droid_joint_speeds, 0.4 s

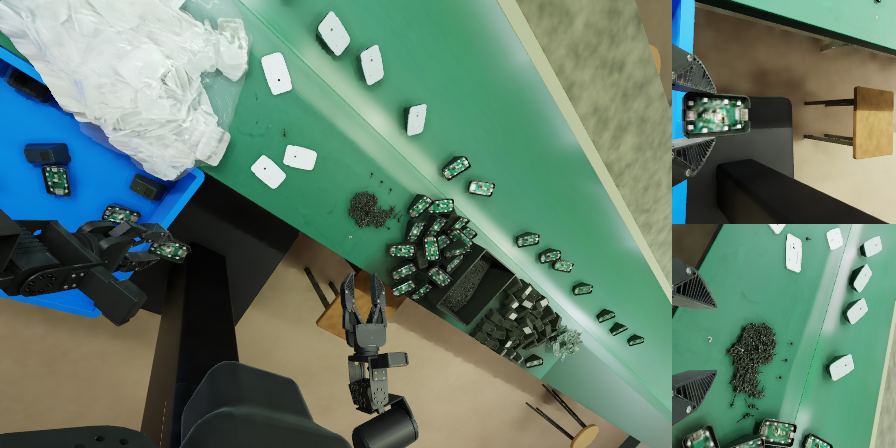R joints 73 -46 -5 -153 -25 21 -15, 219 -182 110, 69 32 -65, 43 -90 1, 57. L joints 4 110 -70 -138 10 -7 -6, 58 225 76, -1 -61 -79, -100 1 0, 42. Camera 350 312 714, -9 -50 -86, 60 -72 35

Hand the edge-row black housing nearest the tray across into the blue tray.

[0.23, 0.20, -0.09, 0.10, 0.04, -0.29, -0.05, 0.48, 0.13, 0.12, -0.32, 0.12, -0.23, -0.20, 0.41, 1.00]
